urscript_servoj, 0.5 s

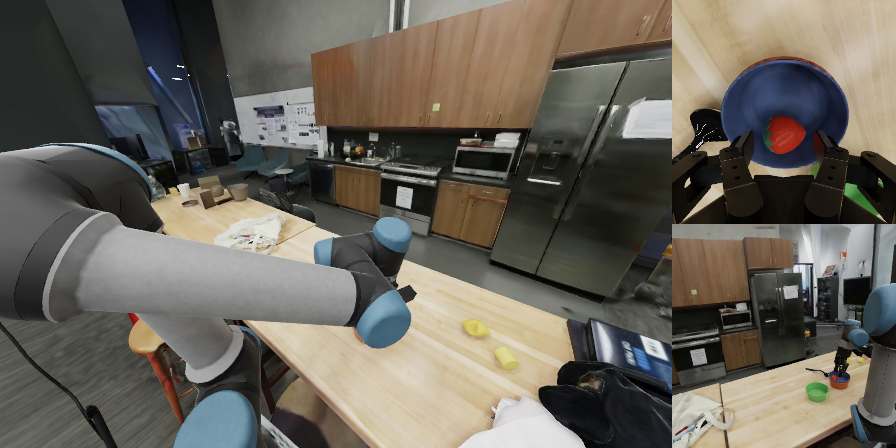R joints -223 -102 128 -115 -75 81, 395 -97 83, 15 21 -97, -82 57 -1, 54. Camera -36 -260 576, 77 46 -44, 50 -87 -5
servoj([-3.8918, -1.7732, 2.2422, -2.0037, -1.3099, 1.4172])
rq_move(93)

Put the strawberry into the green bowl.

servoj([-3.8683, -1.7180, 2.2982, -2.1218, -1.3089, 1.4475])
rq_move(91)
